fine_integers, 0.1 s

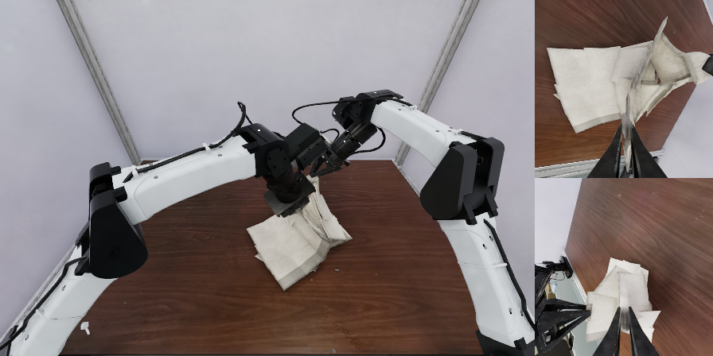R 426 -128 176, -10 64 -76, 55 -60 -58, 10. L 309 -68 158, 29 -32 -90, 38 -82 42, 11. Camera -79 6 575, 77 0 -63, 0 -100 0
42606,-12778,17559,-23254,-7482,-1348,1011,30915,-6834,15819,26592,6260,2983,1148

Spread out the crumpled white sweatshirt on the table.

42606,-12778,17559,-23254,-7483,-1348,0,30964,-6819,16138,26509,6206,3082,0
